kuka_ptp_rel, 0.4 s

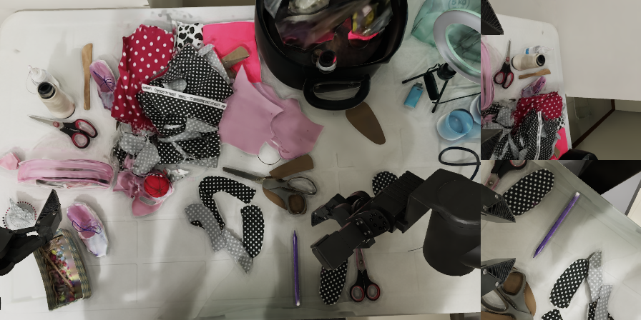R joints -42 -72 80 -134 8 27 56, 245 -165 84, -11 28 -95, 87 48 4, 47. L joints 21 13 28 -155 -6 71 -48, 378 331 254, 80 -21 -56, -27 -96 -3, 108. Camera 224 0 1029, 18 -2 -98, -12 -99 0

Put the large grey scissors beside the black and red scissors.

R: PTP_REL {A1 8.58, A2 9.85, A3 -13.82, A4 -3.82, A5 -18.65, A6 30.68, A7 -16.14}
R: GRIP(48.2)
